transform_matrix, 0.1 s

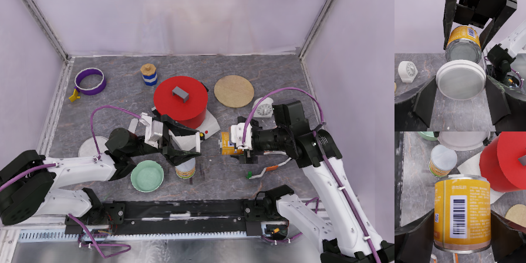R 151 -154 254, 20 81 -55, 94 -1 33, 66. L 152 -39 265, 3 -97 26, -100 -3 -1, 67. Camera -150 -31 903, 47 -2 -88, -2 -100 1
right matrix: -0.261 0.944 0.200 0.151 0.582 -0.012 0.813 -0.154 0.770 0.329 -0.546 0.254; gripper: 0.066
left matrix: -0.017 -0.999 0.030 0.152 0.256 -0.033 -0.966 -0.039 0.967 -0.009 0.256 0.265; gripper: 0.067

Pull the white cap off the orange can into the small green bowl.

right matrix: -0.278 0.943 0.182 0.147 0.574 0.011 0.819 -0.162 0.770 0.332 -0.545 0.256; gripper: 0.025
left matrix: -0.001 -1.000 0.006 0.146 0.258 -0.007 -0.966 -0.030 0.966 0.000 0.258 0.267; gripper: 0.026
